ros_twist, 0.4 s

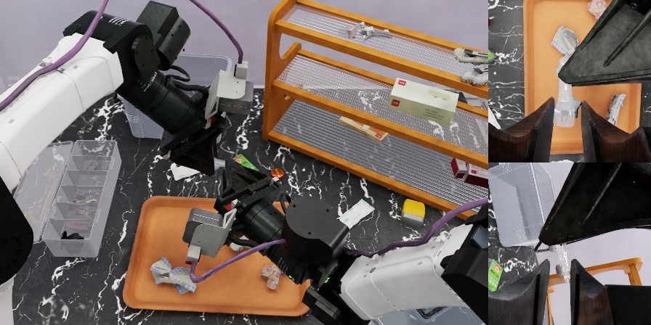R 330 21 202, 72 69 7, 18 -28 94, 18. L 339 48 204, -7 -67 -73, -100 4 6, 22. Camera -115 -3 734, 65 0 -76, 1 -100 0

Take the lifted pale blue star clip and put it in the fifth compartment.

right_twist: {linear: {x: -0.002, y: -0.046, z: 0.000}, angular: {x: 0.01, y: 0.01, z: -0.01}}
right_gripper: {position: 0.031}
left_twist: {linear: {x: 0.001, y: 0.043, z: 0.012}, angular: {x: 0.01, y: 0.00, z: -0.01}}
left_gripper: {position: 0.019}
